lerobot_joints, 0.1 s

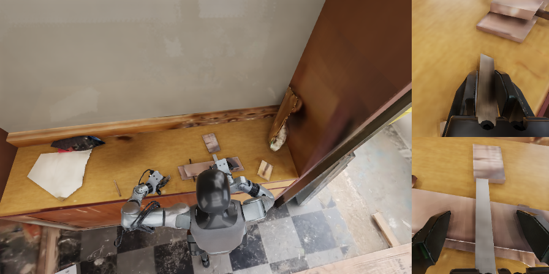R joints -35 -32 34 -44 81 47 -73, 269 -42 857, 82 21 -54, 25 -97 0, 81. L joints -60 112 -102 -7 -71 -30 -35, 222 238 832, 51 -61 -61, -78 -63 -2, 19. Camera -130 32 1907, 48 -2 -88, -8 -100 -2
{"right_j1.pos": -34.8, "right_j2.pos": -32.1, "right_j3.pos": 33.6, "right_j4.pos": -44.3, "right_j5.pos": 81.2, "right_j6.pos": 46.9, "right_j7.pos": -72.8, "right_grip.pos": 99, "left_j1.pos": -60.2, "left_j2.pos": 111.6, "left_j3.pos": -101.8, "left_j4.pos": -6.8, "left_j5.pos": -71.2, "left_j6.pos": -30.3, "left_j7.pos": -35.4, "left_grip.pos": 24}

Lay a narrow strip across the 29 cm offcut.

{"right_j1.pos": -37.5, "right_j2.pos": -32.3, "right_j3.pos": 31.6, "right_j4.pos": -45.0, "right_j5.pos": 87.7, "right_j6.pos": 47.9, "right_j7.pos": -76.6, "right_grip.pos": 100, "left_j1.pos": -63.1, "left_j2.pos": 117.7, "left_j3.pos": -97.6, "left_j4.pos": -19.3, "left_j5.pos": -72.1, "left_j6.pos": -20.2, "left_j7.pos": -29.5, "left_grip.pos": 0}
